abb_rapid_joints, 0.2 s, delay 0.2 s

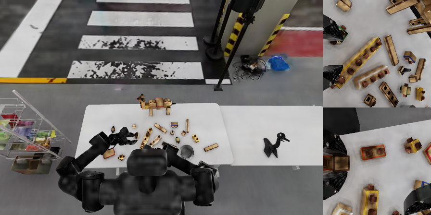R joints -19 -26 59 -106 -2 57 25, 308 33 45, 15 48 -86, 96 -30 0, 31. L joints -31 50 -58 -89 30 18 -27, 454 140 91, 32 -63 -71, -90 -44 -1, 47. Camera -94 -38 1429, 53 -4 -85, -4 -100 2
T_ROB_R: MoveAbsJ [-18.7,-25.5,59.1,-106.5,-1.8,57.5,25.2], vmax, fine, tool0;
T_ROB_R: g_MoveTo 30.7;
T_ROB_L: MoveAbsJ [-31.5,49.8,-58.2,-89.1,29.7,18.2,-27.3], vmax, fine, tool0;
T_ROB_L: g_MoveTo 46.6;

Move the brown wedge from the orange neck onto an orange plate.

T_ROB_R: MoveAbsJ [-18.4,-25.4,59.1,-105.6,-1.8,56.7,25.1], vmax, fine, tool0;
T_ROB_R: g_MoveTo 16.4;
T_ROB_L: g_MoveTo 47.6;
